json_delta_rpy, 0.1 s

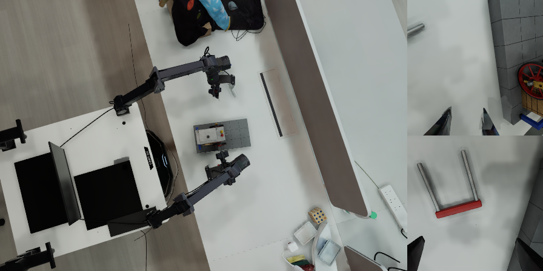R 419 -157 75, -9 9 -99, 6 99 9, 89. L 498 204 111, 5 -55 -83, -31 -80 51, 35. Camera 334 -94 1469, 3 9 -100, 95 -30 0

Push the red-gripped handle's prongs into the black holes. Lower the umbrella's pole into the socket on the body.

{"right": {"position": {"x": 0.1, "y": -1.4, "z": -0.8}, "rotation": {"roll": -1.0, "pitch": 0.4, "yaw": 3.1}}, "left": {"position": {"x": 8.1, "y": 10.0, "z": 0.5}, "rotation": {"roll": 5.7, "pitch": -5.3, "yaw": -8.1}, "grip": 0.39}}
